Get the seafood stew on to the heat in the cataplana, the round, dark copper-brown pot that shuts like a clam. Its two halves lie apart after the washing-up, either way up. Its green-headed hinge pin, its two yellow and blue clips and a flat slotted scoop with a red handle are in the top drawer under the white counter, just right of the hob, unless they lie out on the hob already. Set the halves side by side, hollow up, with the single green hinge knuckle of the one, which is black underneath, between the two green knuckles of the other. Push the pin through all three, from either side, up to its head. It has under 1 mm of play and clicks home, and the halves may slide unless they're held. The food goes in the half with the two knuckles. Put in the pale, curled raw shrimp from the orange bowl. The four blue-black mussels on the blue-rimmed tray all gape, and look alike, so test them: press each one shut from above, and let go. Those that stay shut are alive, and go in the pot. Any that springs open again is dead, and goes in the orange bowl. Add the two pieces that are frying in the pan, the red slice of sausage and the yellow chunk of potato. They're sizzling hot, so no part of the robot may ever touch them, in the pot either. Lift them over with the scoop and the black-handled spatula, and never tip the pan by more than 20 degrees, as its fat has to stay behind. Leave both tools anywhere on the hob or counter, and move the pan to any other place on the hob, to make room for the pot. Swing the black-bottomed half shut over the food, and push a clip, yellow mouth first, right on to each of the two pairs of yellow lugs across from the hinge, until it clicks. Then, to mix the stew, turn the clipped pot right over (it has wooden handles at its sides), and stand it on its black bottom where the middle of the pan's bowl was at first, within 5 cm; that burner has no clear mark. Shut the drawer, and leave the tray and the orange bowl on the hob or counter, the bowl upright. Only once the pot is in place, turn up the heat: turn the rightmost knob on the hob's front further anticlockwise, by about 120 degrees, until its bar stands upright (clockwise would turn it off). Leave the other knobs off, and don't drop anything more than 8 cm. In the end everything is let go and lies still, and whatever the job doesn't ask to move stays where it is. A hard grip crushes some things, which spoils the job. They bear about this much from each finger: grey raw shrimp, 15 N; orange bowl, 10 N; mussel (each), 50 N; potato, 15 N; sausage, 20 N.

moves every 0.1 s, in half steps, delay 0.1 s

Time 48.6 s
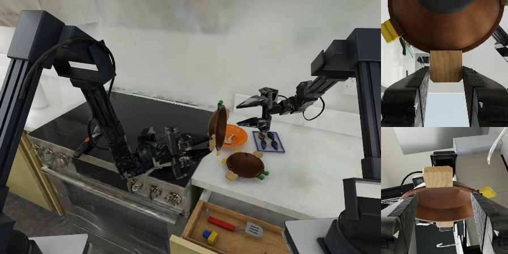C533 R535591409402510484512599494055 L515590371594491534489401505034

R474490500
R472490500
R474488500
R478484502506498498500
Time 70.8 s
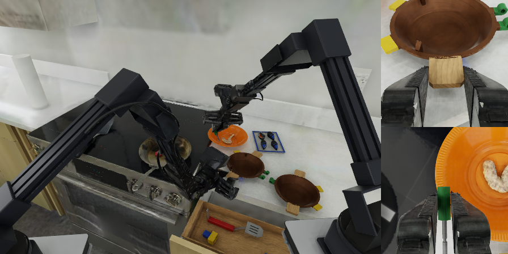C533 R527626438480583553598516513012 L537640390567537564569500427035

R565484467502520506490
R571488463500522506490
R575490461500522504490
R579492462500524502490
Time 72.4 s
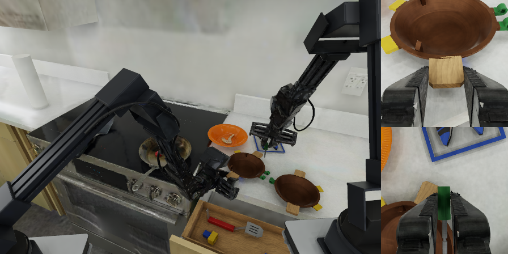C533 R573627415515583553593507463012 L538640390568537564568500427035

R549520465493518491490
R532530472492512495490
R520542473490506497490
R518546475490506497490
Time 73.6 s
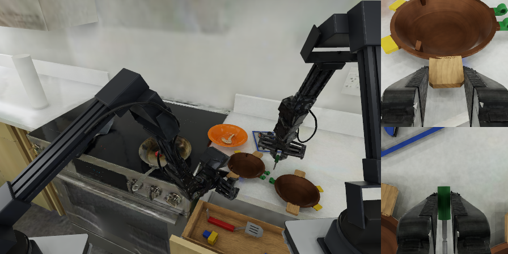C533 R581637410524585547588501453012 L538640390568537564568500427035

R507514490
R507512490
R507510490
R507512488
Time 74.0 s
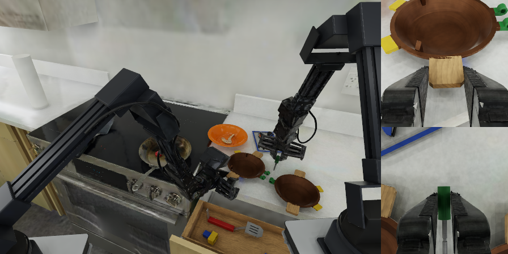C533 R581638410524585547588501453012 L538640390568537564568500427035

R505508490
R503506492
R500504494
R502502494
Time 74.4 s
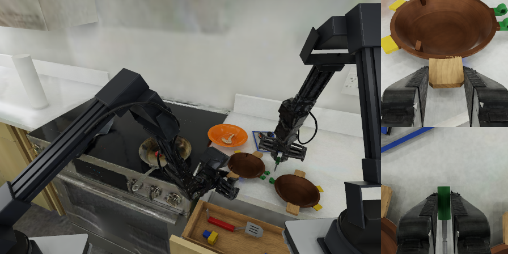C533 R582639409525585546588500452012 L538640390568537563568500427035

R500502496
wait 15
L504500496500502500490
L509496493502506500490
L507500490
L507500490
L509500491
L509500489
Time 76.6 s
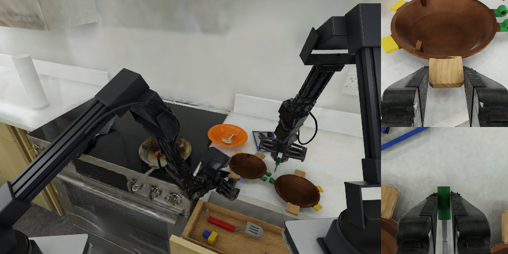C533 R582639409525585546588500452012 L539640389569537562567501426035

L503500488
L497502486
L491504485500498500490
L487504485
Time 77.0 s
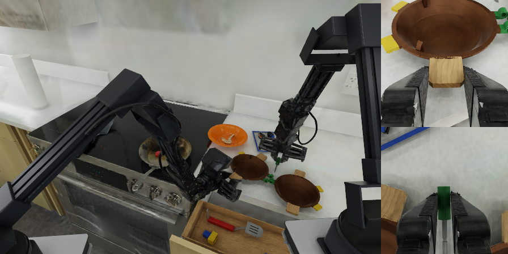C533 R582639409525585546588500452012 L539639388569536563567501426034

L492502477498490502490
L496506472498484502490
L500506468498480502490
L502504468498480502490
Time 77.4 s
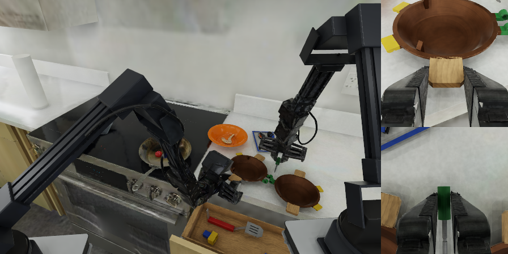C533 R582639409525585546588500452012 L539639385564536568573501431034

L498508470498480502490
L496508470498480502490
L496510472498480502490
L498512474498482502490
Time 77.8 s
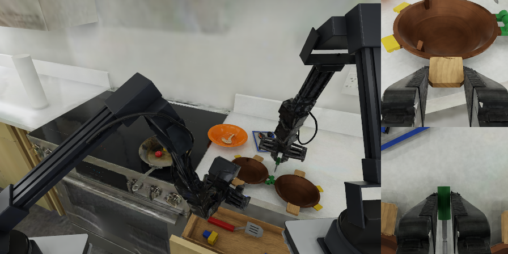C533 R582639409525585546588500452012 L540638380554536576581500442034

L497512482498490502490
L499512486498490502490
L499514488498490502490
L501514486498492502490
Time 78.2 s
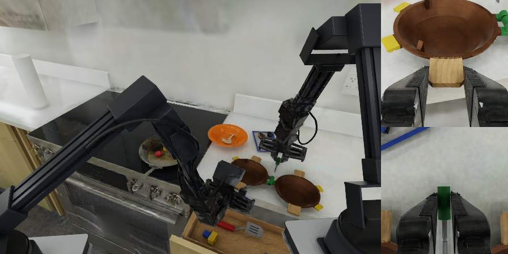C533 R582639409525585546588500452012 L541638378549536579585500447034

L501516484498490502490
L499520484498488502490
L497520484498490502490
L493524485498496504490
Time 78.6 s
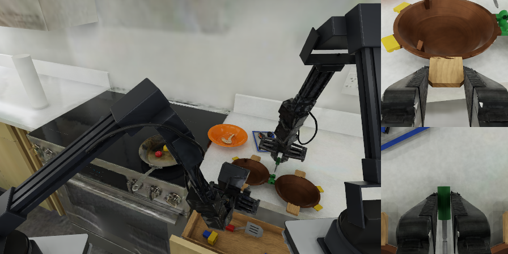C533 R582639409525585546588500452012 L543637376545535582588498452034

L491526491
L488526495
L490526495
L490526495
L490526495
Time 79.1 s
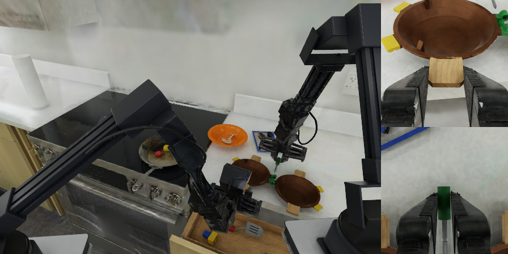C533 R582639409525585546588500452012 L543637376545536582588499452034

L490520495
L494512498
L494510498
L496510498
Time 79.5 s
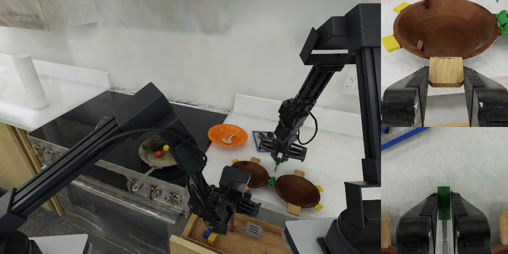C533 R582639409525585546588500452012 L542639375545536582588499452034

L496510498
L496506498
L496506498
hold
L498502500
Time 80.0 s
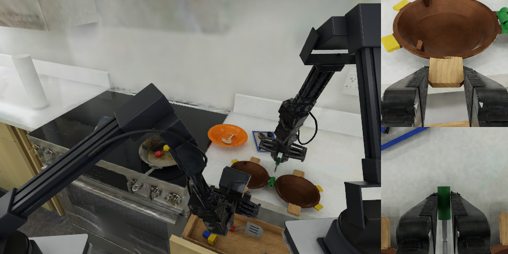C533 R582639409525585546588500452012 L542640375545537582588500452034

L498502502
hold
L496502502
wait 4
R497502492 L498500502
R491500487498500500490 L496502502502500500490
R491500485 L496500504
R487500485498498502490 L496502502
R483498489 L496500502502500498490
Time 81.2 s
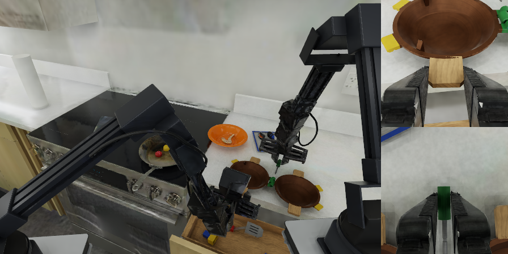C533 R582640406525586544587499452012 L542640375545536582588500452034

R483496489 L496502502
R482496493 L496502504
R488492499 L496500502
R492490503 L496502502
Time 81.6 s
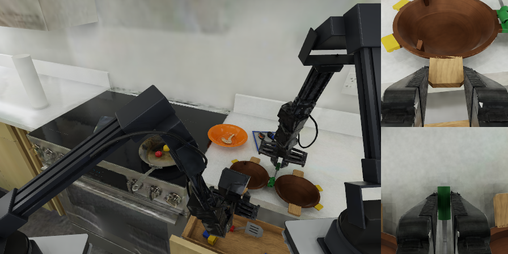C533 R581641404524587543588499452012 L542640375545535582587500451034

R494492504 L496500502
R494492506 L496500504
R494490506 L496500504
R494492504 L496500504
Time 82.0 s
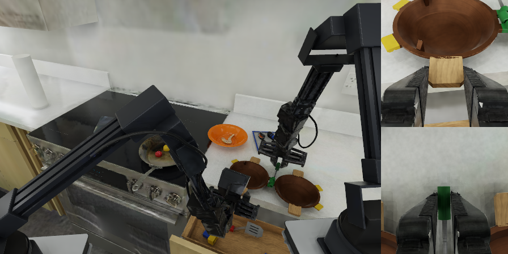C533 R580640404524586544588500452012 L542640375546535582587500451034

R496494504 L496502504
R496498502
L496502504
L498500502
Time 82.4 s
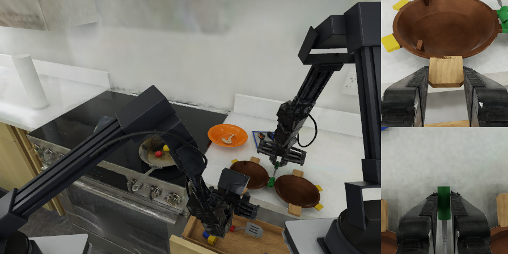C533 R579640404524586545588500453012 L542640375546535582587500451034

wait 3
L498500500502496500490
L498500498502492500490
L498500496500492500490
L505498490500492500490
L509500491
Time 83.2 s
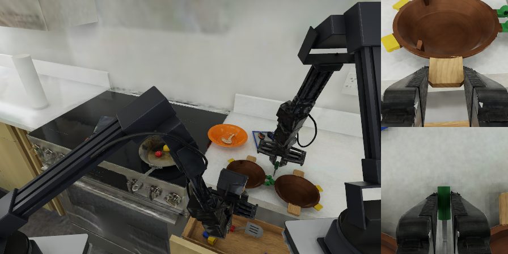C533 R579640404524586545588500453012 L539640376541535584590500457034

L509500491
L511500491
L511500489
L511500491
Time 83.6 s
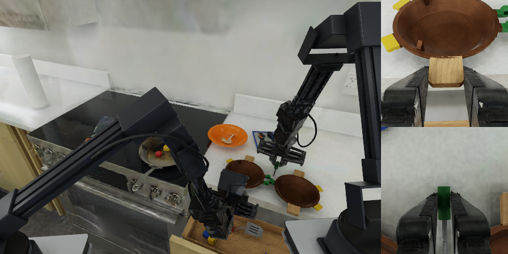C533 R579640404524586545588500453012 L539640376539535585591500458034

L509500493
L509500493
L506500494
L507502492
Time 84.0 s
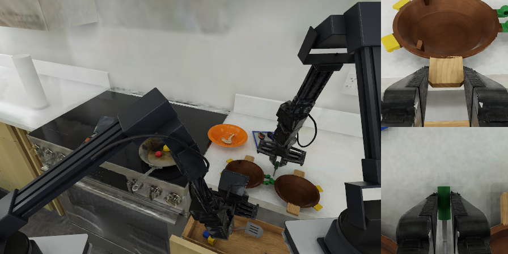C533 R579640404524586545588500453012 L539640376539535585591500459034

L507500492
L506500494
L506500494
L506498494
L504500496
L506498494
L504500496
L504500496
L502500496
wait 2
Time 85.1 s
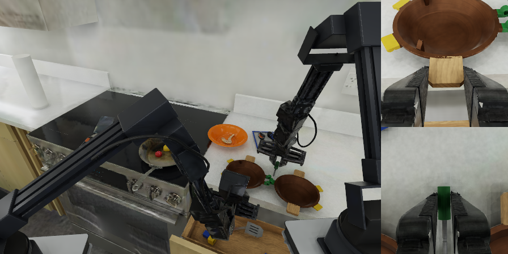C533 R579640404524586545588500453012 L540640375539535585591500458034

hold
R498500502500498502490 L504500496
R496500504500494502490 L506498496500502502490
R494500504502494502490 L508498495
R495498508502494502490 L508498497498502502490
R500498506 L506498498
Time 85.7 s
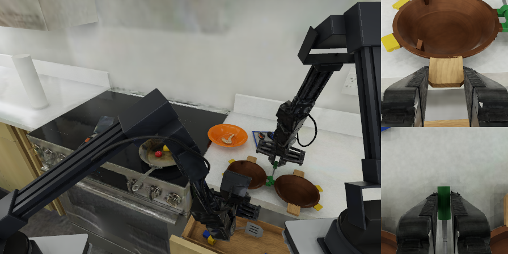C533 R578640405521586546590501455012 L541640375540535585590501457034

L504496500
R504498502 L504496500
L504496500
L504496500
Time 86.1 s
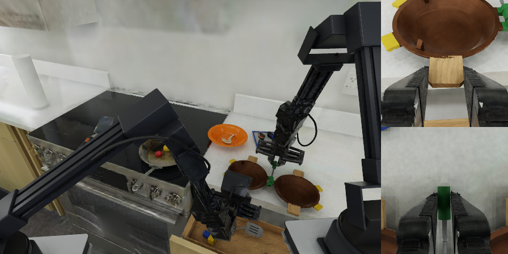C533 R578640405521586546590501457012 L541641375540536584590501457034

R504498502 L502494502
R504498500 L502494500
L504494500
L502496500
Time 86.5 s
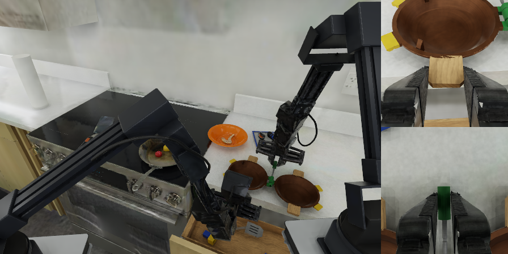C533 R578640405521586546590501457012 L541641375540536584590501457034

L502494502
L502494502
L502494502
L502496500
hold
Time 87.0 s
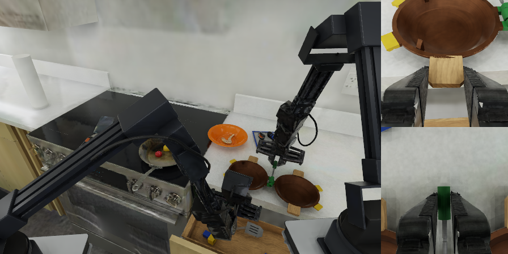C533 R578640405521586546590502457012 L542641374540536584590501456034

hold
L500496504
hold
hold
L498498504
L498498504
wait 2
R500500498
R502498498 L498498504
R502498496
R502498494
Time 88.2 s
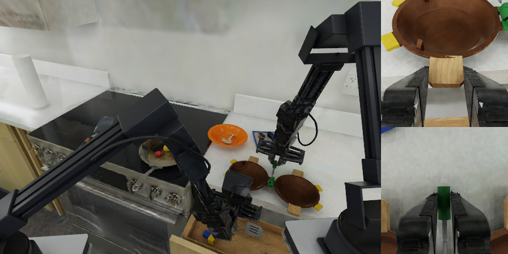C533 R578639405521586546590502457012 L542641374540537584590501456034

R503500492
R500500494
R500500496
R500502494
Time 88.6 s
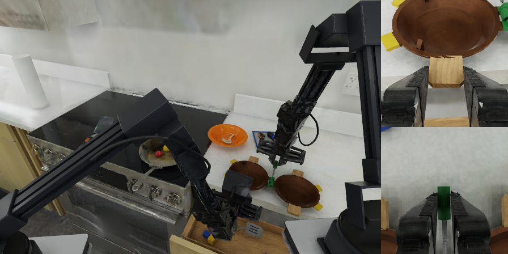C533 R578639404521586546590502456012 L542641374541537584590501456034

R499502492
R497502490
R495502490
R495500490
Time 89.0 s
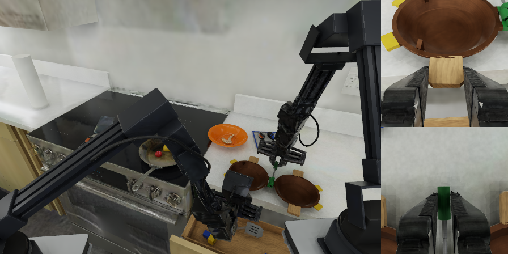C533 R578639403521586546590502456012 L542641374541536584590501456034

R493500489
R491502487
R488502493
R486502495 L498498502
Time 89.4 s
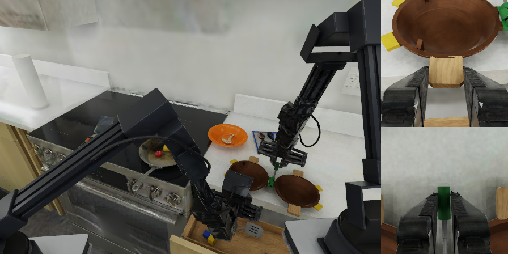C533 R579639402521586546589502455012 L542641374541536584590501456034

R486502497 L498498502
R484502495 L496500504
R488502497 L498500502
R488502495 L498498504
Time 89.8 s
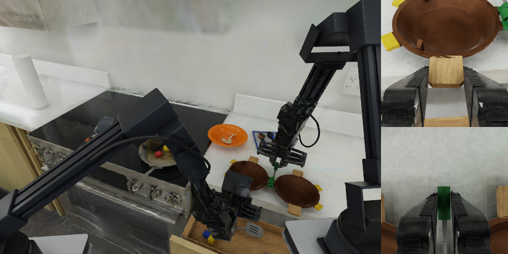C533 R578639402521586546589502455012 L542641374541536584590501456034

R488504495
R490502497 L498498504
R492502497
R494502498
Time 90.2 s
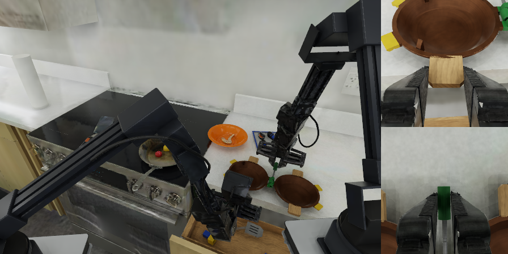C533 R577639402521586546590502455012 L542641374541536584590501456034

R494502498
R496500500
hold
hold
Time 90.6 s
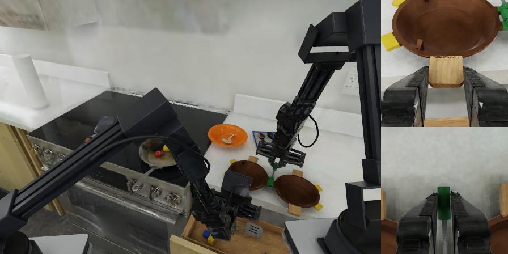C533 R577639402521586546590502456012 L541640374541536584590501456034

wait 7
R498500498
R498500498504500498490
R496500496
R500498498
R500500494
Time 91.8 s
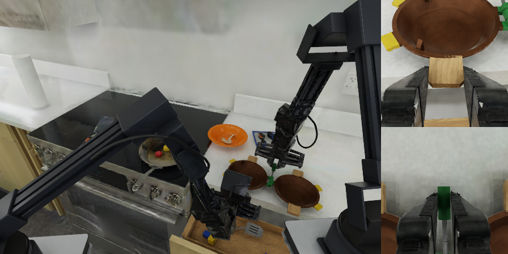C533 R576639401521586547590502457012 L541641375540536584590501456034

R501500490
R497498486
R497500484
R497500484
